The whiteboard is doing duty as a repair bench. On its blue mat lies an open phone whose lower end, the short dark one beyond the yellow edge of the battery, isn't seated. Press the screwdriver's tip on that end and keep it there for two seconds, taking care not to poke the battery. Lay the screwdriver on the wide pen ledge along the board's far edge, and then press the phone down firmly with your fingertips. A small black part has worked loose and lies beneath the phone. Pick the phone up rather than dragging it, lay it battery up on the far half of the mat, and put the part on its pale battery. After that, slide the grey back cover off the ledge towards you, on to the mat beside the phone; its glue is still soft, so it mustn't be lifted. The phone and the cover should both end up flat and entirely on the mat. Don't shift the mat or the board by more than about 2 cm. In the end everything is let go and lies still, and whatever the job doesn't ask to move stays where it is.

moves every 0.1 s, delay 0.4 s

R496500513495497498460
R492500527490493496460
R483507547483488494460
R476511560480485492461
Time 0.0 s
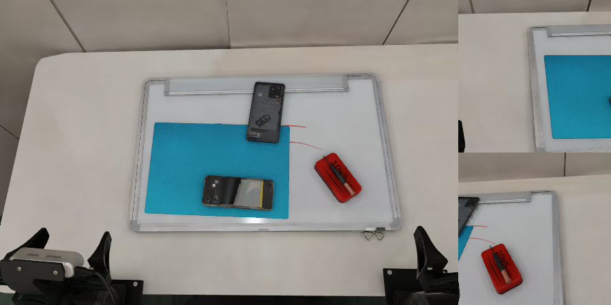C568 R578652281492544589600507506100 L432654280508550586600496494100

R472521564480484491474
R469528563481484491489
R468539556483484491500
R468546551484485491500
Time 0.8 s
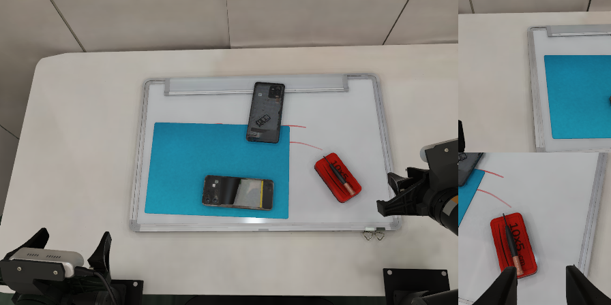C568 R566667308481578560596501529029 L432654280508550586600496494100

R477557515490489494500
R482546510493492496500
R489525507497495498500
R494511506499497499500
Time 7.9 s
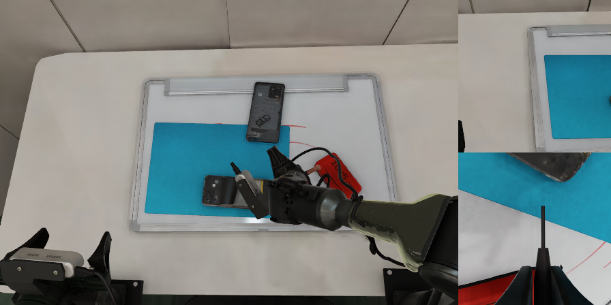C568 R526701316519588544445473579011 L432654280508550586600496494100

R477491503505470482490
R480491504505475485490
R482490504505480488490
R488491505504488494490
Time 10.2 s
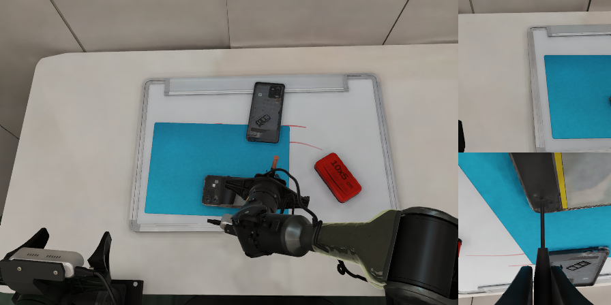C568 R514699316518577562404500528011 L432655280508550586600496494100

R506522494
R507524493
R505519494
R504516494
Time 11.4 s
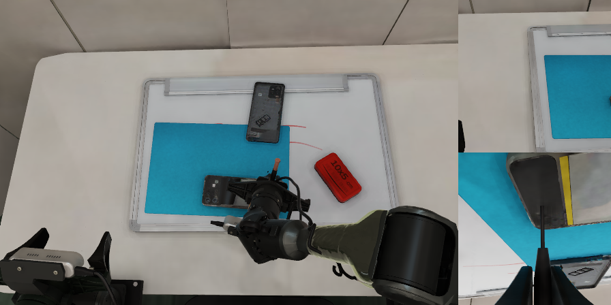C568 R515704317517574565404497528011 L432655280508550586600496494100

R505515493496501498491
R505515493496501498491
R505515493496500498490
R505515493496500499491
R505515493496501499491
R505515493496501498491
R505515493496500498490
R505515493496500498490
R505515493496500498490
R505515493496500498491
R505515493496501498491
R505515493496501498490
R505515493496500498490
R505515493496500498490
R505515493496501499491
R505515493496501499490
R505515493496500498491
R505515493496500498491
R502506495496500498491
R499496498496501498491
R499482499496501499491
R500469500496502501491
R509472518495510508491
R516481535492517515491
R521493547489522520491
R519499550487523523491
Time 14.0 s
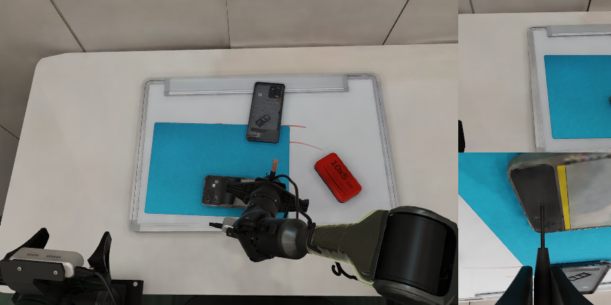C568 R514703316517576562404500527011 L432655280508550586600496494100

R516501550487523525491
R515501551487523526491
R514504551487523525491
R514505551487523525491
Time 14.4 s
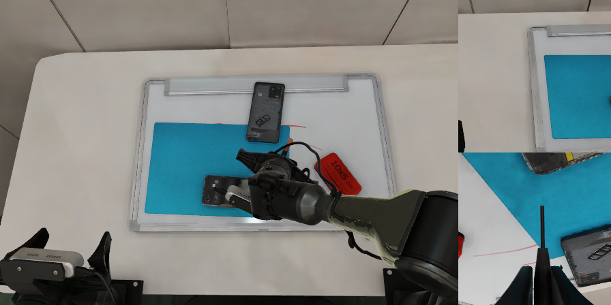C568 R520698327517584552411490545011 L432655280508550586600496494100

R514505551487523525491
R514504552488523525491
R515504552488524525491
R516504550487524524491
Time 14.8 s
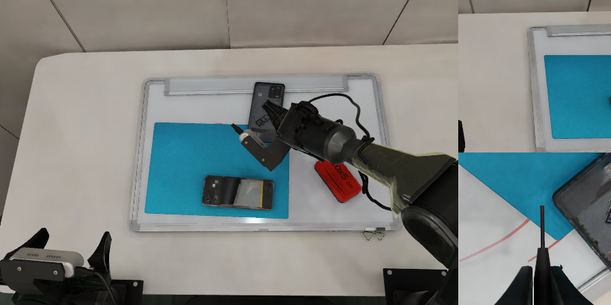C568 R527699344507593535432478570011 L432655280508550586600496494100

R517503550486524525491
R517503549486524525491
R514505544487521523491
R512508538489518520491
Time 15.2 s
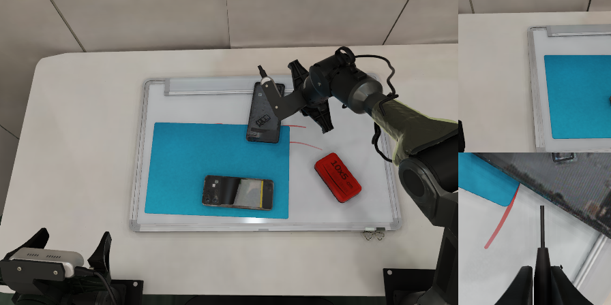C568 R533702362489596524461474588011 L432655280508550586600496494100

R505515523493511513491
R500520511496506508491
R496516503498503504491
R495510503500502503491
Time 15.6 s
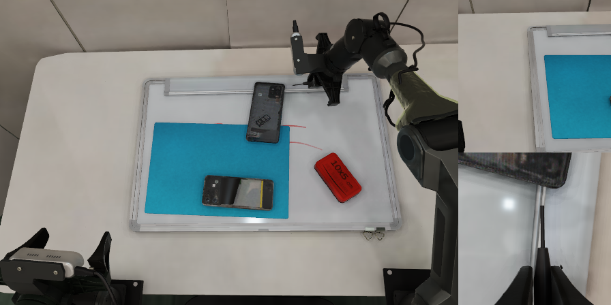C568 R540705378471594516492481598011 L432655280508550586600496494100

R496501505502502503491
R497498505502502503491
R497498503501501502491
R497497503
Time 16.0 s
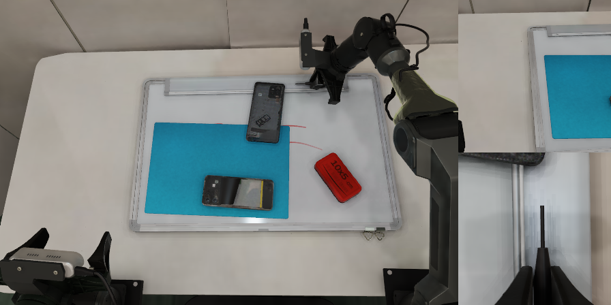C568 R542712381466593511500488599011 L432655280508550586600496494100

R497497503
R498497503
R498497502
R498497502
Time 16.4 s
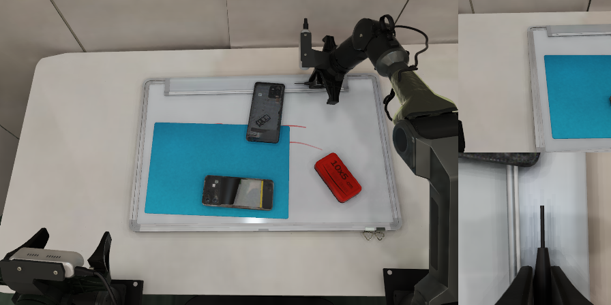C568 R542713382465593512501487599010 L432655280508550586600496494100

R499498502
R500498502
hold
hold
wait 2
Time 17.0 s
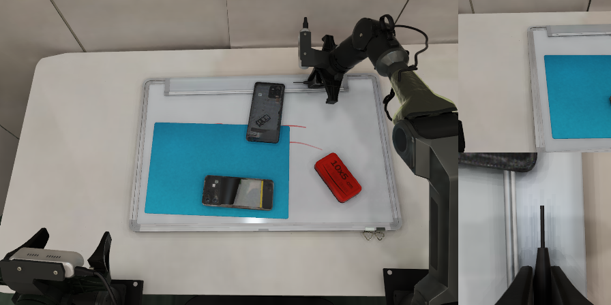C568 R541713382464592513501487599011 L432655280508550586600496494100

R500500500500500500516 L500500500500500500460
R500500500500500500516 L500500500500500500460
R500500500500500500512 L500500500500500500460
L500500500500500500460
L500500500500500500471
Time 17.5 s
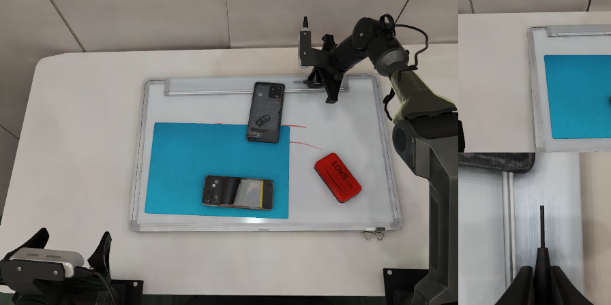C568 R541712382464592513501487599012 L432655280508550586600496494093

L500500500500500500488
hold
hold
hold
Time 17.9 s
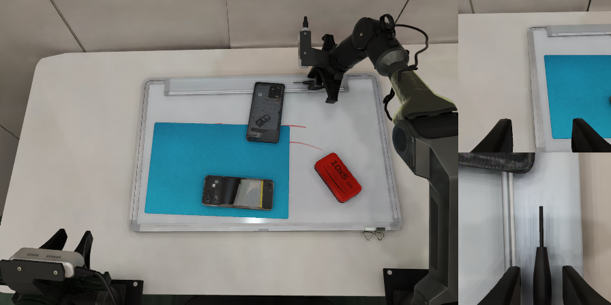C568 R541712382464592513501487599025 L432655280508550586600496494032

hold
R502484499502500501500 L503497506496505503500
R505467498503500501500 L507493511492510507500
R513445490502508501500 L513489522488518512500
R522429483501515501500 L518485530486523515500
R530425472498524501500 L524488536485526516500
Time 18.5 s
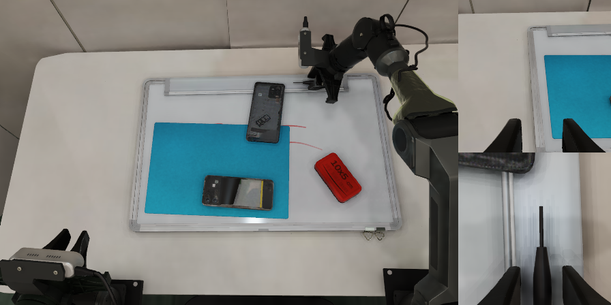C568 R541712382464592513501487599025 L432655280508551586600496493026

R534428465497528501500 L527491540486527517500
R537435456496530501500 L532499542486528518500
R537440450496531501500 L537504543487529517500
R537447444497533502500 L542512542488529516500
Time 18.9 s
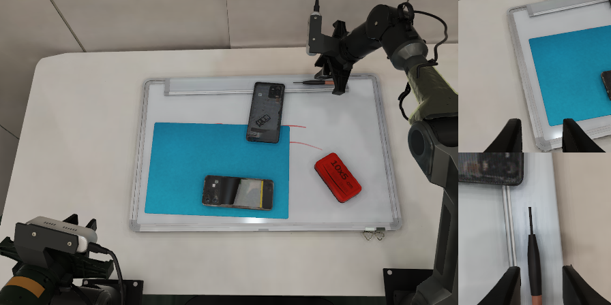C568 R544695380463591520511483598025 L437653286516565574597505475026

R537451440498534503500 L544517541488530516500
R536459434499535504500 L549525537488530516500
R535464432500535505500 L552531534489531516500
R534473430501536506500 L555540528489531515500
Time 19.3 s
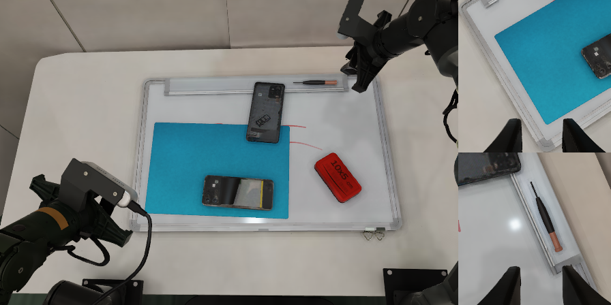C568 R554672367469591529542486590025 L447654299522581554582515445026

R533479430502536506500 L555546525489531515500
R531490429503536507500 L556555518489531515500
R530497430504536507500 L556559513490531514500
R528507432505536508500 L553565505490531513500
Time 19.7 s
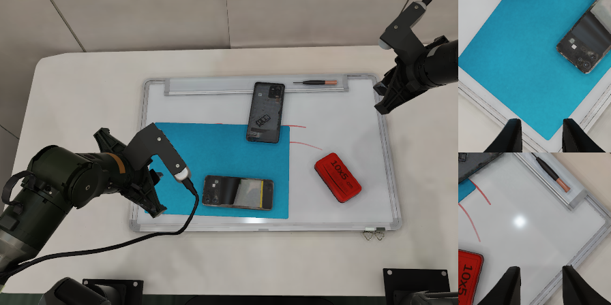C568 R564657345477590537573491568025 L462663310520593532556516419026

R527513435506536509500 L550569500490531513500
R522516448506530508500 L539559496492526511500
R518516461505524506500 L531548494494521508500
R512510479504514503500 L518526497497512504500
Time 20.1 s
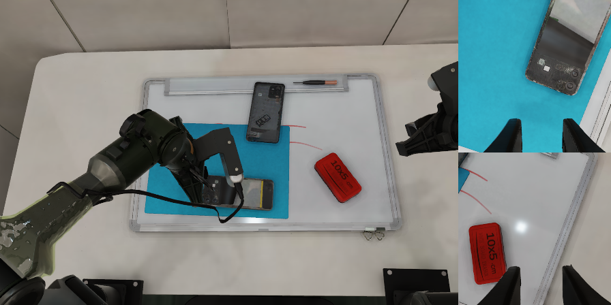C568 R573652321486587547594497535025 L480683315511599512523509403026

R508506492502508500500 L510511500499507501500
R505502499501503499500 L505502502500503500500
R505501501 L504500502
R503501501 L503501502
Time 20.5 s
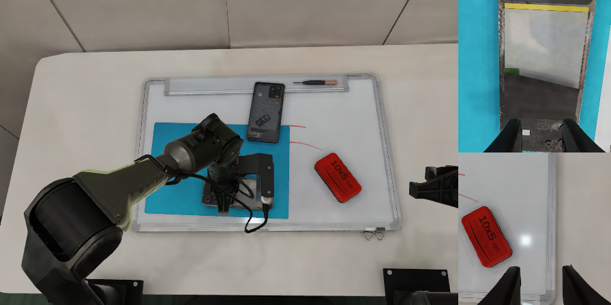C568 R579656304494583555600505504025 L491702313500600499496499400026

R503501500 L503501501
R502501500 L502501500
R502501500
hold
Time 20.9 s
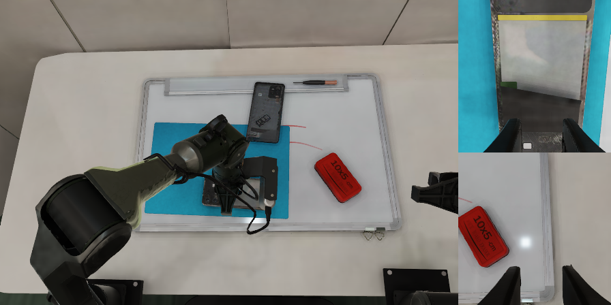C568 R580657302496583556600505499025 L492703313500600499493499400026

hold
hold
hold
hold
